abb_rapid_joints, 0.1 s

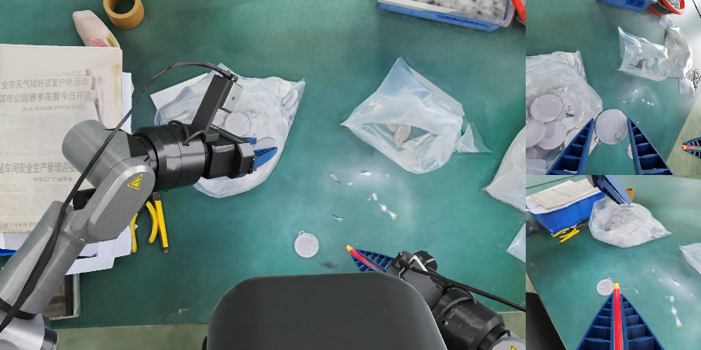R joints 45 -33 4 -129 94 -37 13, 195 -147 103, 57 63 -53, 73 -69 -4, 7. L joints -23 30 -26 -107 -120 -63 -101, 371 1 128, 26 -69 -68, -49 -70 52, 41. Camera 129 7 1117, 20 -1 -98, -4 -100 0
T_ROB_R: MoveAbsJ [44.8,-32.9,3.7,-129.0,94.4,-37.0,12.8], vmax, fine, tool0;
T_ROB_R: g_MoveTo 7.2;
T_ROB_L: MoveAbsJ [-22.7,30.5,-25.5,-107.4,-119.9,-63.3,-100.9], vmax, fine, tool0;
T_ROB_L: g_MoveTo 40.8;

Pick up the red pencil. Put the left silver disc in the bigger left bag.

T_ROB_R: g_MoveTo 0.0;
T_ROB_L: MoveAbsJ [-24.3,32.5,-26.6,-105.6,-120.9,-61.6,-93.2], vmax, fine, tool0;
T_ROB_L: g_MoveTo 29.6;
